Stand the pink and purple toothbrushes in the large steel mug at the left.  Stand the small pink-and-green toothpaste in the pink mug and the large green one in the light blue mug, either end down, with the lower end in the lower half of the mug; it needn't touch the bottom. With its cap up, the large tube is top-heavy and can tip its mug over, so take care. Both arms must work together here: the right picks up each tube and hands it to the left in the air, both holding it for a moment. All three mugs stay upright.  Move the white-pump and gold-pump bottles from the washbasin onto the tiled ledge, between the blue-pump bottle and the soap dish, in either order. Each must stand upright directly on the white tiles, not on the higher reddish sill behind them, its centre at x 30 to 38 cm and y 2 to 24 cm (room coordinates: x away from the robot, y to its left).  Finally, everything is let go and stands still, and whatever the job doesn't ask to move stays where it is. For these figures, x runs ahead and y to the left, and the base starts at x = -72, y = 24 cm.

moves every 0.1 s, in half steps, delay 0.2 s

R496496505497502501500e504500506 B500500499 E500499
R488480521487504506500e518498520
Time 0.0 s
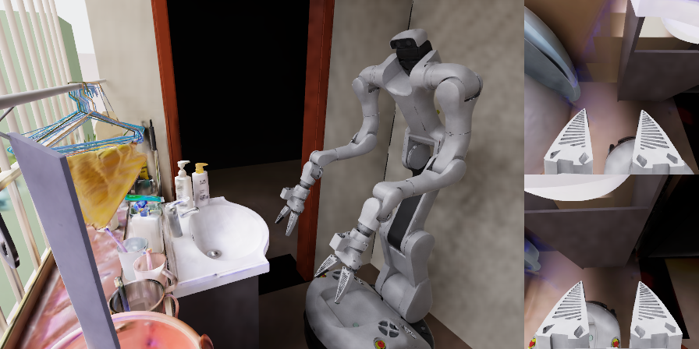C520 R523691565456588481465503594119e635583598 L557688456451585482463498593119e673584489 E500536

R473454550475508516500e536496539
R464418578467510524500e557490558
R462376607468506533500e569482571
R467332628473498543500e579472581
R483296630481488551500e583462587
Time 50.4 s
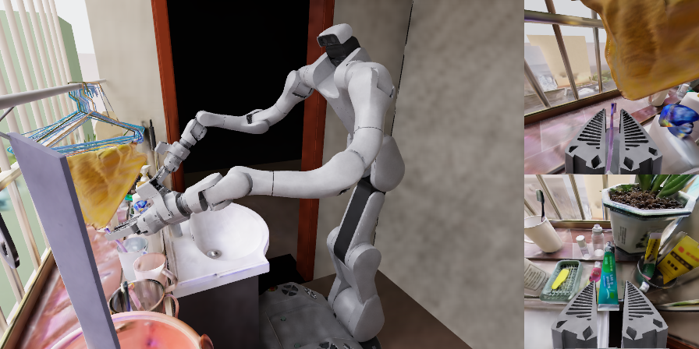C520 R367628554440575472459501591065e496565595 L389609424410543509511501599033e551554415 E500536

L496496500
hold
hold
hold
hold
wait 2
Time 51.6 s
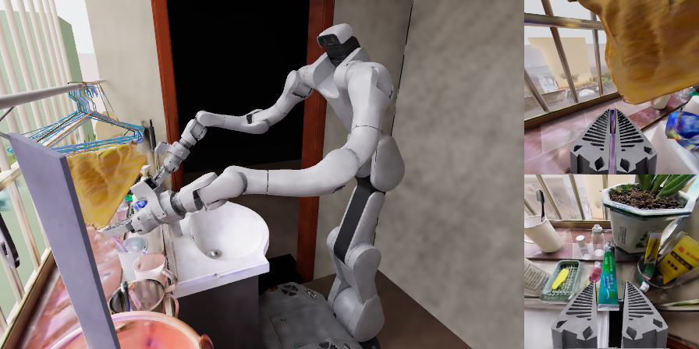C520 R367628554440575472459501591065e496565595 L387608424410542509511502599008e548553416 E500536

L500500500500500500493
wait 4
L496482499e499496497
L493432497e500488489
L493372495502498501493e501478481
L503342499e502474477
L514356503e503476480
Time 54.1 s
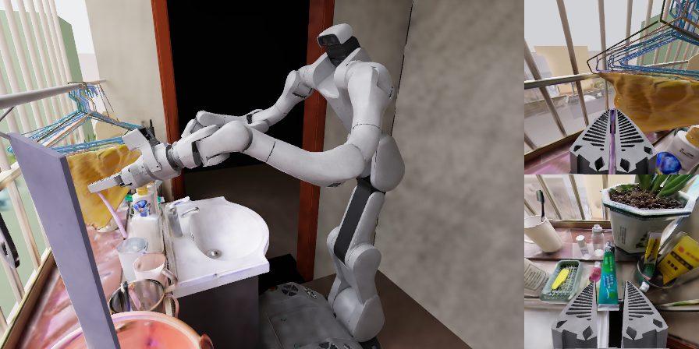C520 R367628554440575472459501591065e496565595 L388569414405531508509504600008e554551412 E500536

L566512399479502522493e569538509
L582534411473506515493e573536510
L594552426469508508493e572532512
L597566447469508503493e568526513
L589570467471510498493e560520512
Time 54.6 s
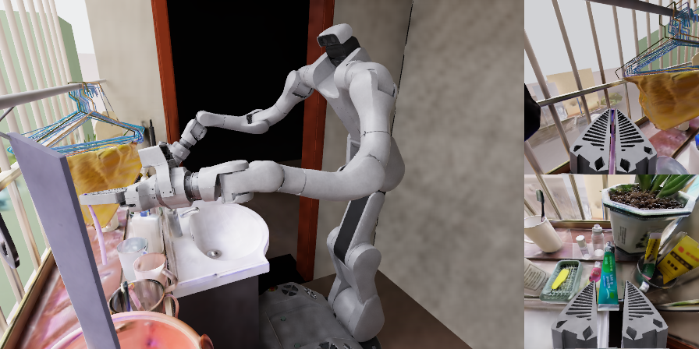C520 R367628554440575472459501591065e496565595 L407570387401514506510527596008e570559413 E500536

L574566481477510493493e546514509
L547546490487506495493e529508507
L520528497494502498493e514504503
L506514500
L503508499
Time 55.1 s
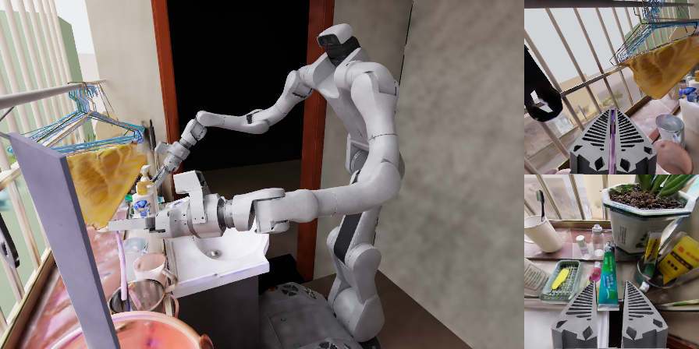C520 R367628554440575472459501591065e496565595 L419579384402517509515539591008e579562415 E500536

L503508499
L503508499
L503506499
L500504500
hold
hold
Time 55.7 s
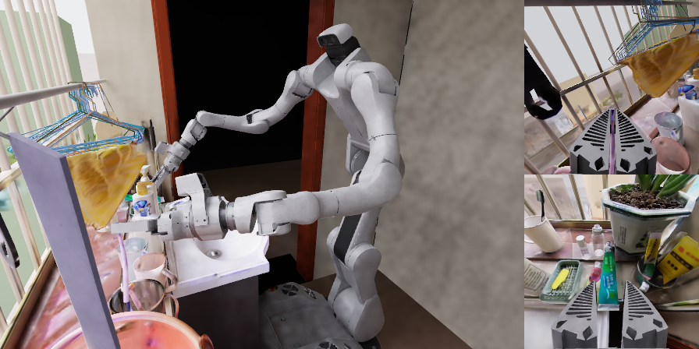C520 R367628554440575472459501591065e496565595 L419580383402517509515540590008e579563415 E500536

hold
L503506499502500501493e499502502
L508520495509500504493e499508508
L521540491518500509493e496518518
L531554490524500515493e495524524
L540566491528498517493e493526529
L546568492526494516493e493526529
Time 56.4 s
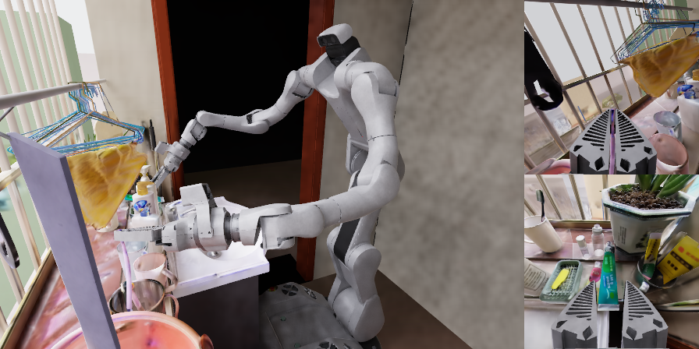C520 R367628554440575472459501591065e496565595 L423586382401511511514533594008e579565418 E500536

L546562496524492515493e495524530
L542554501518494513493e495520526
L529536502512496509493e494512517
L511510500507498505493e497506507
L501494496
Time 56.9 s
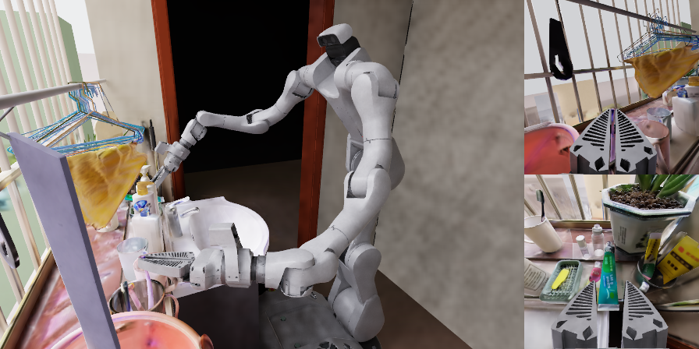C520 R367628554440575472459501591065e496565595 L433601381400498507506518598008e578570423 E500536

L499494497
L499496497
L499494497
L499494497
hold
hold
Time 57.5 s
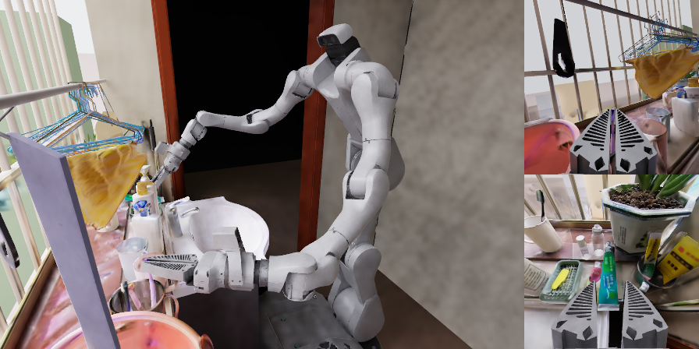C520 R367628554440575472459501591065e496565595 L433600381400498506506517598008e577570424 E500536

hold
hold
L500500500500500500527
L500500500500500500527
L500500500500500500521
hold
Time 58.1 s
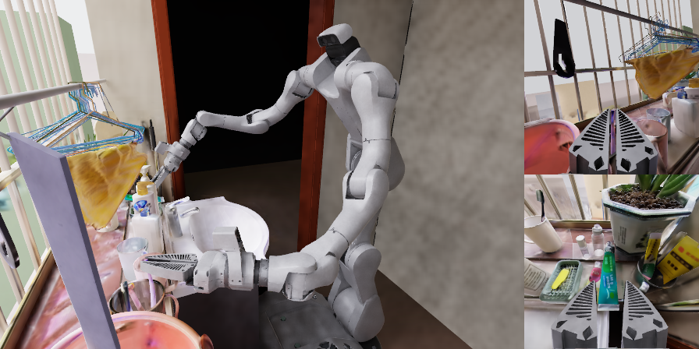C520 R367628554440575472459501591065e496565595 L433600380400497506506517598031e577570424 E500536

hold
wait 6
L498498506498500499500e502502501
L493494525490506498500e506502502
L490494554480514497500e508502501
L485492584470520495500e515502501
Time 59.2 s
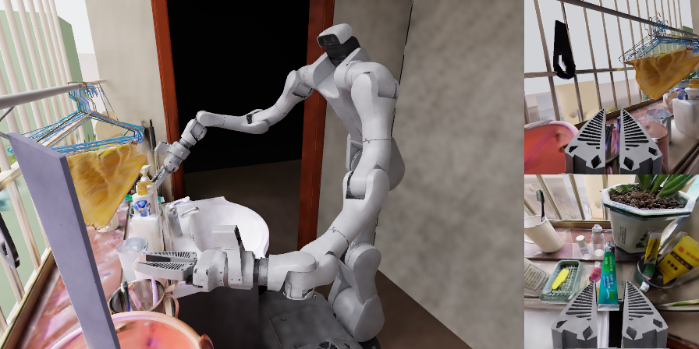C520 R367628554440575472459501591065e496565595 L433599382400497507507519598033e578570424 E500536

L486488610462524494500e523502502
L489486631453528493500e526504504
L496490646448532496500e528502504
L506494660446534497500e528502504
L516494673442536500500e531502503
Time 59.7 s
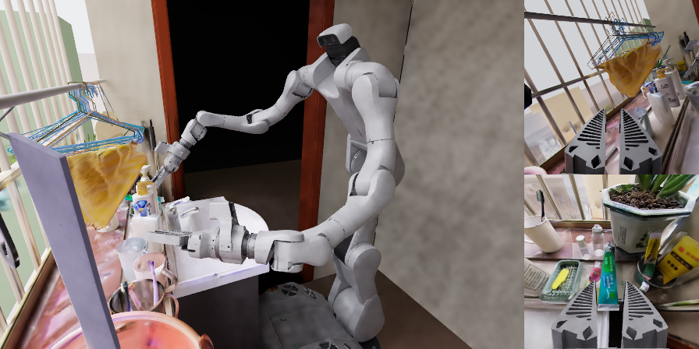C520 R367628554440575472459501591065e496565595 L429595410404508528528549582033e583571425 E500536

L527494679439538503500e533502504
L537496681440538507500e533500504
L546492680443536510500e534500506
L555488672444534513500e536500507
L561480662449532517500e534498506
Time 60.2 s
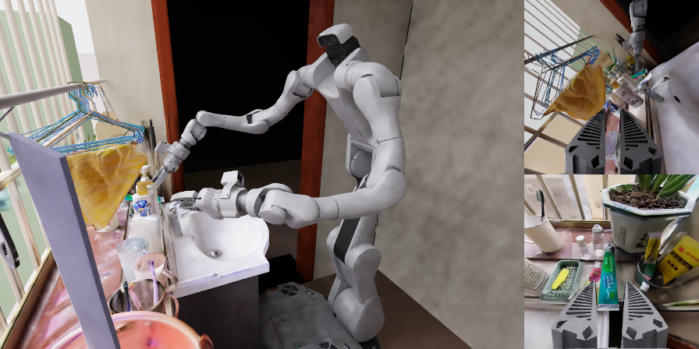C520 R367628554440575472459501591065e496565595 L436593454416525549545582535033e590571426 E500536

L563474650454530519500e532498506
L566470638459526519500e530498505
L562468619465522519500e528496504
L556468600471520519500e525496503
L547472580479516516500e518498503
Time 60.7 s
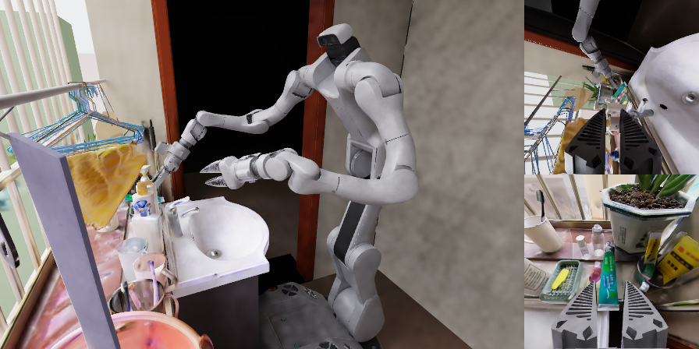C520 R367628554440575472459501591065e496565595 L450586490424533556533594490033e597571428 E500536

L538478559485512511500e514498503
L523488534491506507500e510498502
L511500517494502504500e506498500
L504504506
L502506501
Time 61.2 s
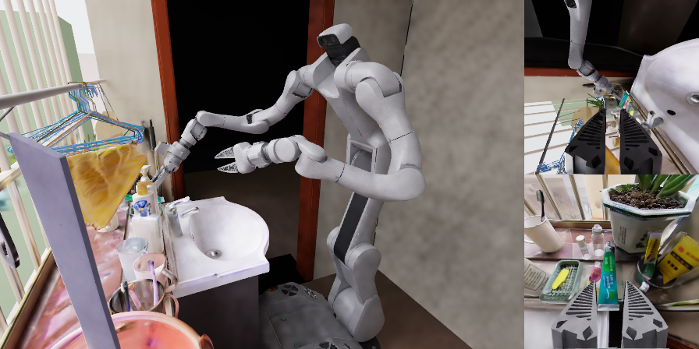C520 R367628554440575472459501591065e496565595 L458580502425532558523595477033e600571428 E500536

L502506501
L500504500
L500504500
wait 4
R494504498e497498497
R479514492498502499500e487496484
R460522481496502500500e473490469
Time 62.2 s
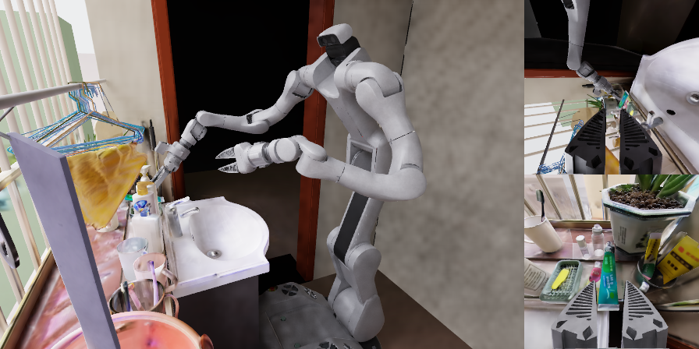C520 R367629554440575472459501591065e495564594 L458581502425532558523594477033e600570428 E500536

R445526475e464484454
R440526473e458478448
R440520473499498504500e455472444
R445512477e459470450
R456506481501496503500e466472459
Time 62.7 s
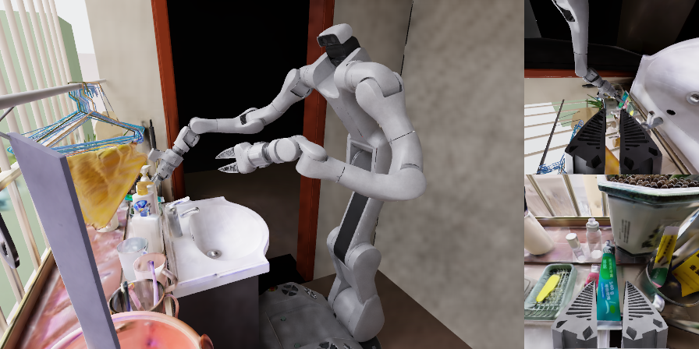C520 R357637549441575471459503591065e488561586 L458581502425532558523594477033e600570428 E500536

R470498489e478480473
R486496493e492492488
R493496495
hold
hold
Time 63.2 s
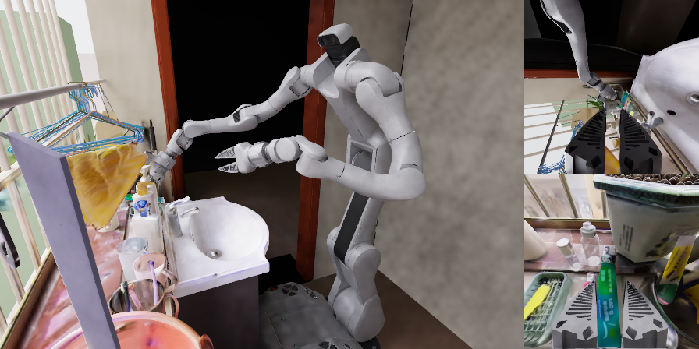C520 R351638548440575471458502591065e483557579 L458581503426532558523594476033e600570428 E500536

hold
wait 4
R501502498502500501460 L500502500500500500540
R501502498502500501460 L500502500500500500540
R502502501500500500472 L500502500501500498535
R503504503500500500479 L500502500501500498516
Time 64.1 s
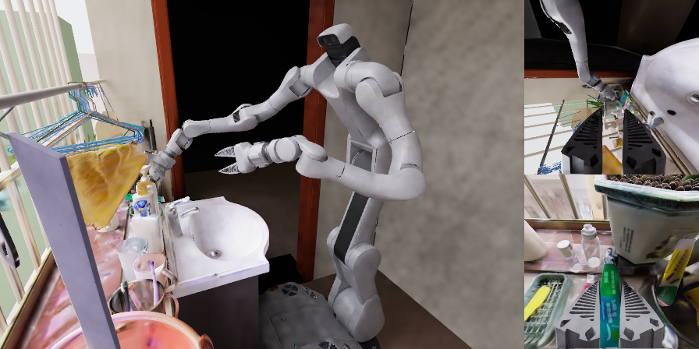C520 R351637547440574471457501590041e483557579 L458580502425532558523595476070e600570428 E500536

R501504503500500500479 L500500500500502500508
R502504501500500500479
hold
hold
hold
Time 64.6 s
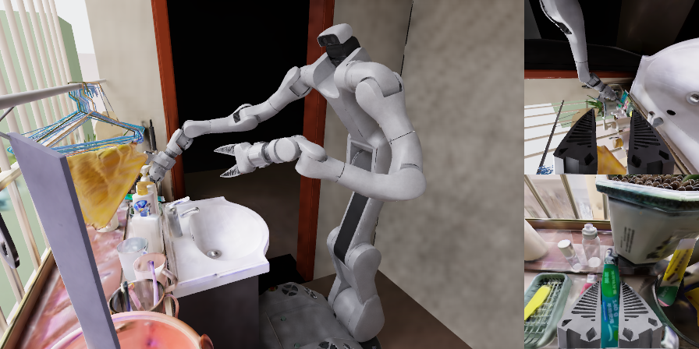C520 R351638547440574470457501590041e483557580 L458581503426533559523594476085e600570428 E500536

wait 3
R504500501496502499490e500502504
R518498504489502494490e505502521
R537490505481500489490e510504542
R553474507473498486490e516502561
R566456501467494486490e523500577
R581440494464490482490e528496585
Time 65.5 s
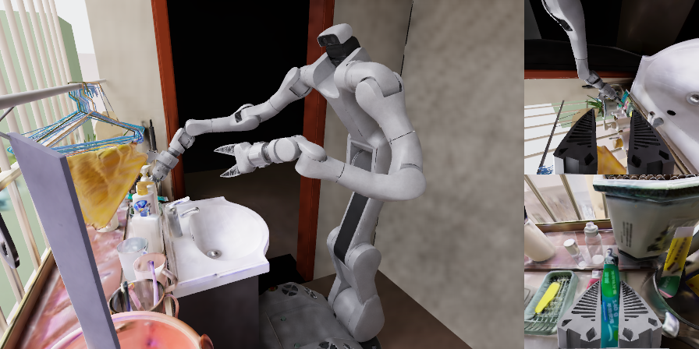C520 R358635546445573461458516589041e486557587 L458581503426533559523594476085e600570428 E500536

R594420488462488482490e529488588
R602400478463484484490e533482589
R613396472467480486490e533478583
R614400470471478485490e528472573
R605410471477480487490e523472560
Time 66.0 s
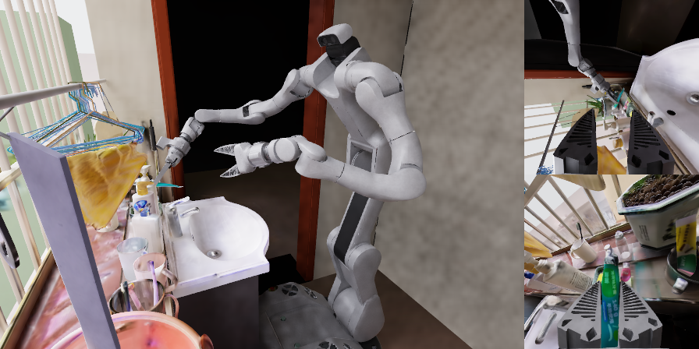C520 R381614540462562431453551572041e492555606 L458581502426533559523594476085e600570428 E500536

R583426478483484489490e518476543
R555456484489488494490e510484525
R524482494497494497490e504492512
R505490498
R501494496
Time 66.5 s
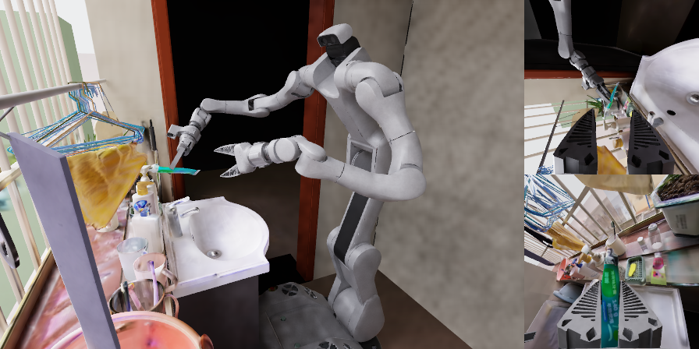C520 R399599535475554420450564559041e496550616 L458581502426533559523594476085e600570428 E500536

R500494496
R498494495
R497494497
R499496497
hold
hold
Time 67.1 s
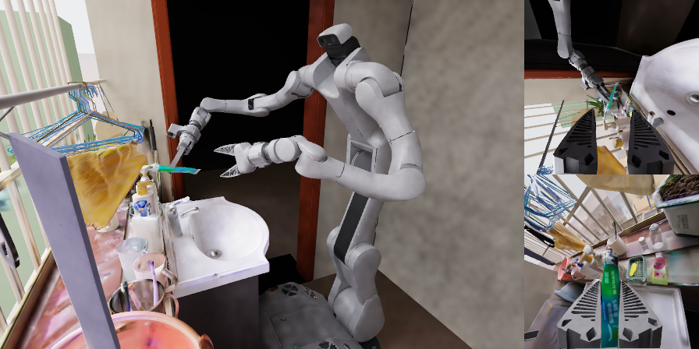C520 R399599534476554420450564558041e496551616 L458581502426533559523594476085e600570428 E500536

hold
R514504486493500495490e503506497
R547512447476498478490e503520486
R587516404455496455490e503536469
R608502378439496441490e504548455
R601472373428500435490e506552445
R579454386425504433490e508552439
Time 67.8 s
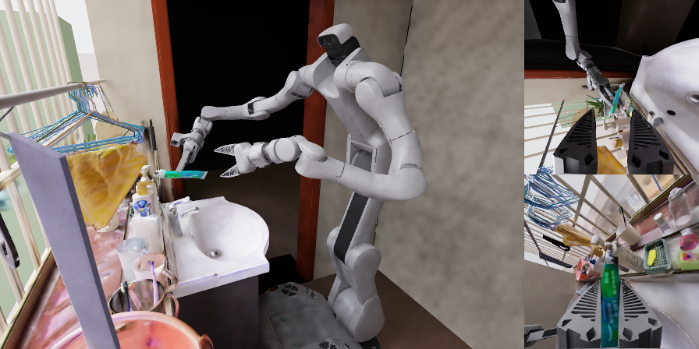C520 R415600518490534407469588536041e497556611 L458581502426533559523594476085e600570428 E500536

R545448414429508437490e509548437
R513450443441512446490e507538441
R496462464453512459490e507528452
R494480481473508475490e503518469
R494490493488502491490e499506485
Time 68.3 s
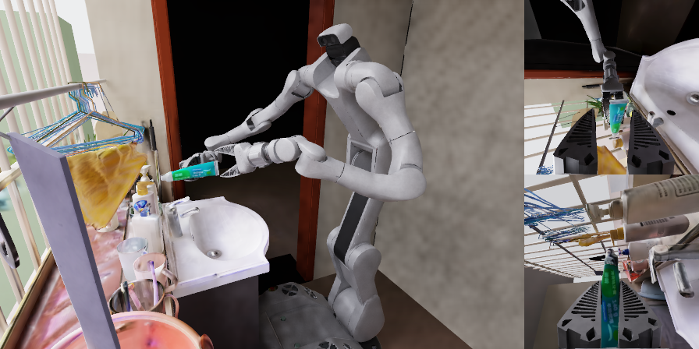C520 R426589498487483402519596481040e500566600 L458581502426533559523594476085e600570428 E500536

R496496499
hold
hold
R503504499
R504504500
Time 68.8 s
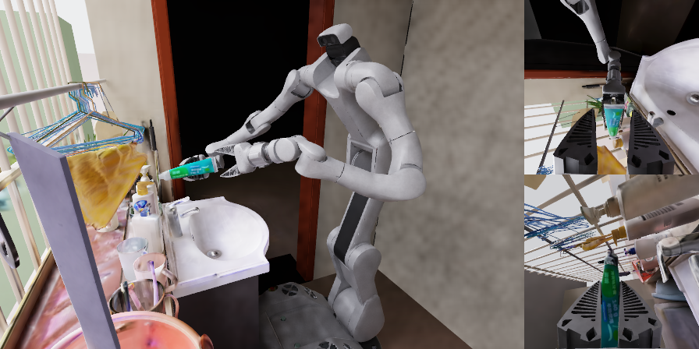C520 R425587497485478404522594475040e499567596 L458581502426533559523594476085e600570428 E500536

hold
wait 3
L475510514504500501500e478508502
L433528541509504503500e433516503
L423534546509504503500e419516504
L451516518e452508501
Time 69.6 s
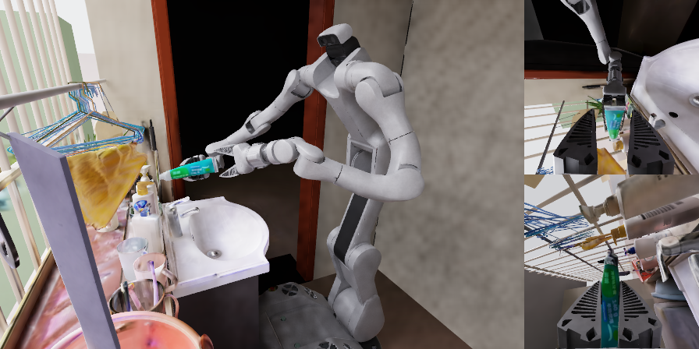C520 R425587497486478403522594475040e499567596 L453584507427530562522595479085e597571428 E500536

L480502501
L494500498
hold
hold
hold
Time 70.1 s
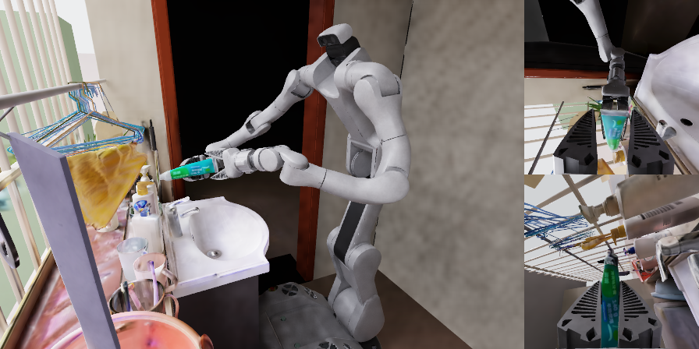C520 R426588497486478403522594475040e499567596 L447585510427528562520596481085e589573428 E500536

hold
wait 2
L499500502500500500460
L499500502500500500460
L499496502502500501464
L499496502502500501468
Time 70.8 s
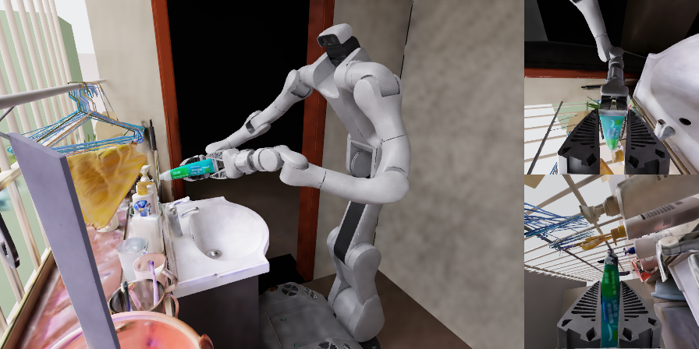C520 R425587497486478403522594475040e499567596 L447586510427529562521596480063e589573428 E500536

L500496500501500503468
L500496500501500503468
hold
hold
hold
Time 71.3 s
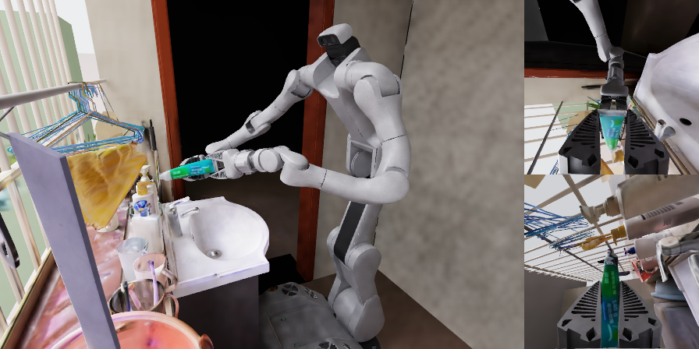C520 R425587497486478403522594475040e499567596 L447586510427528562520596481063e589573428 E500536

hold
R500500500501500498540
R500502500501500498540
R500504500500500500537
R497496501500502500512 L500506500
R498496499 L500506500
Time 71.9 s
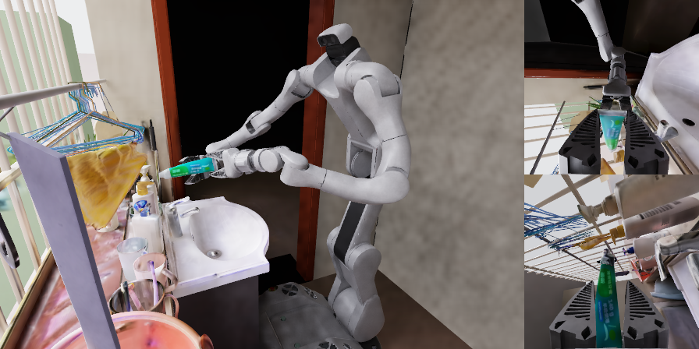C520 R426588497486479403523594476080e500567596 L447585510426526562519596482063e589573428 E500536

R497498503
hold
hold
hold
hold
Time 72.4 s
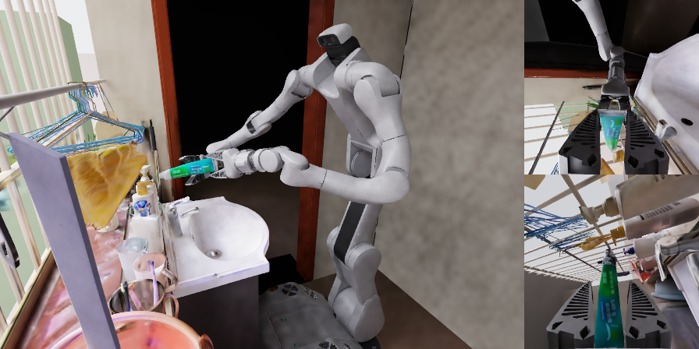C520 R425588497485479403523594476083e500568597 L447586510427527562520596481063e589573428 E500536

hold
hold
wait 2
R500498500501498503500e496498500
R502498501510496512500e495494509
R505500504523492524500e496488522
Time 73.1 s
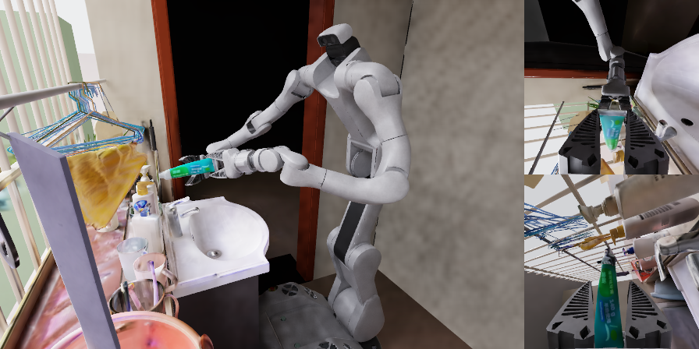C520 R426588497485479403522595476083e500567598 L447586510427527562520596481063e589573428 E500536

R502506511534492534500e498482533
R494516528546492543500e499476542
R472520547555496553500e499470549
R446518570562500557500e500466551
R424512589564506558500e501464549
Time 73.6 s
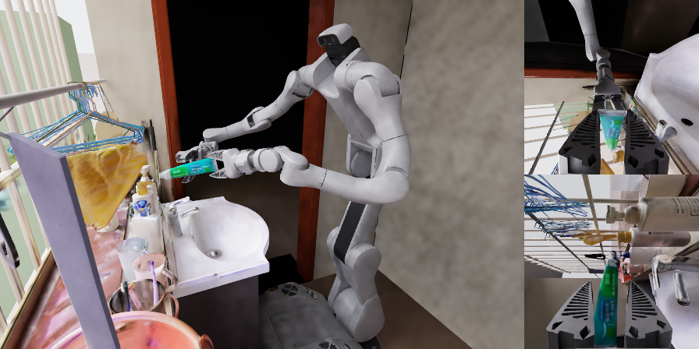C520 R422588502492508401490599509083e499562605 L447586510427527562520596481063e589573428 E500536

R411496601560512557500e502464546
R411484601554514550500e504468540
R425480585543512540500e501472530
R454484555527508525500e500482517
R482496525511504511500e502492507
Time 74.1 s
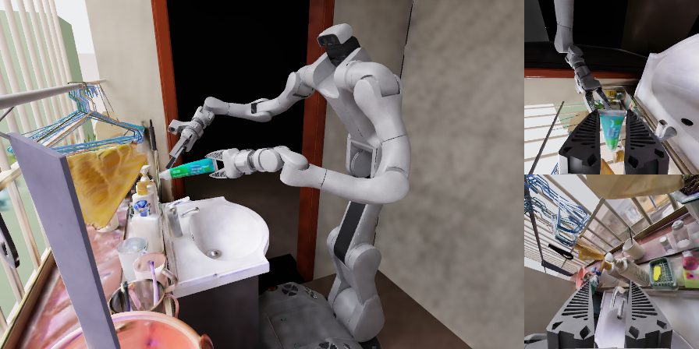C520 R400585525470545416453570554083e499555615 L447586510427527562520596481063e589573428 E500536

R497506507
R499508504
R499504504
R499504504
R497504501
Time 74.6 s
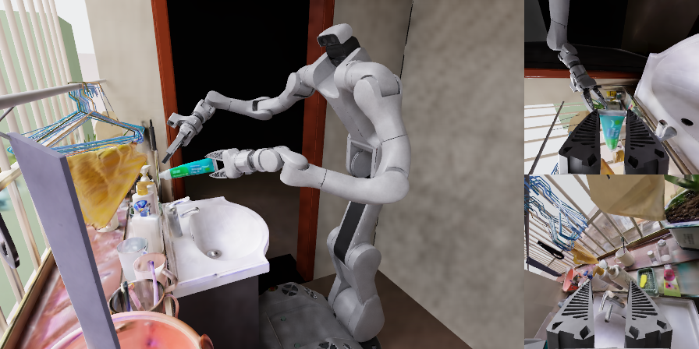C520 R398584528467547419451565558083e500553617 L447586510427527562520596481063e589573428 E500536

hold
hold
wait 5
L495490490503498499490e500496496
L480464467512490496490e498488482
L462430435524480494490e498476465
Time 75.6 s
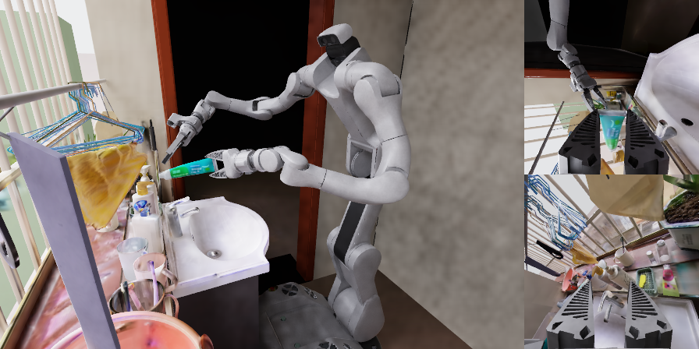C520 R398584529466548419451565559083e500553617 L447586509426528562520596481063e589572427 E500536

L450414405529474492490e499464452
L450414387535470487490e497456445
L455424385534470483490e499450444
L465444393533472480490e499446446
L476462410527476478490e499450452
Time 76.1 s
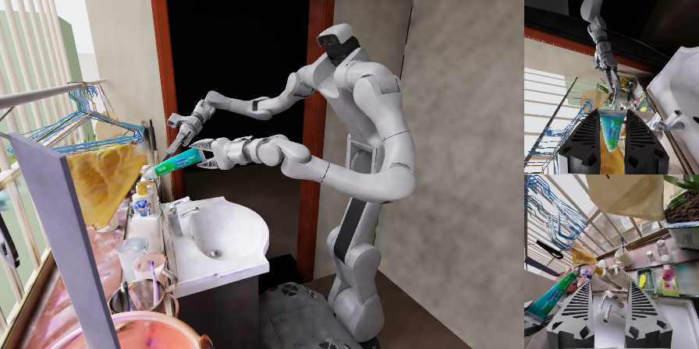C520 R398584529466548419451565559083e500553617 L436567488416520551531594514063e588565418 E500536

L485480430520482482490e501458464
L495490457511490487490e500472478
L498496482504496495490e502488490
L500496496
hold
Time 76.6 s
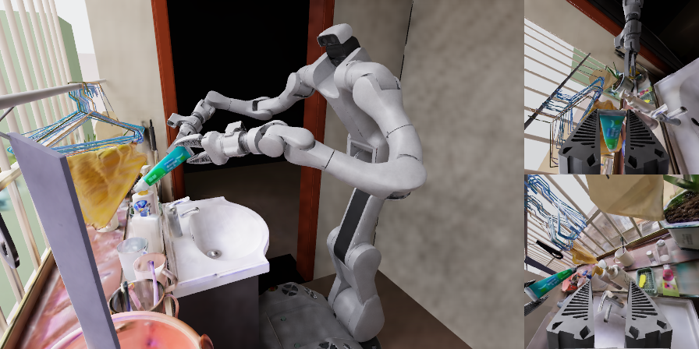C520 R398584529466548419451565559083e500553617 L432562473413524543540586532063e588556410 E500536

hold
hold
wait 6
L493498491504498500490e496500500
L470496465510490495490e484498498
L442498427521480489490e464496493
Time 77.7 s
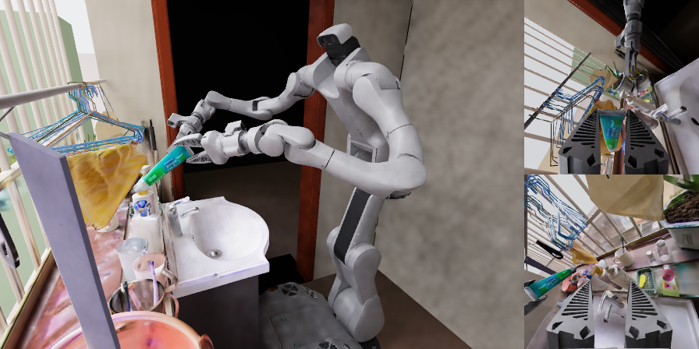C520 R398584529466548419451565559083e500553617 L432561473413523543540585533063e586556410 E500536

L417500396530472483490e446492490
L403502372536466477490e432484487
L400504362542464473490e422476486
L404506362545462472490e416466486
L417508375548464469490e414458485
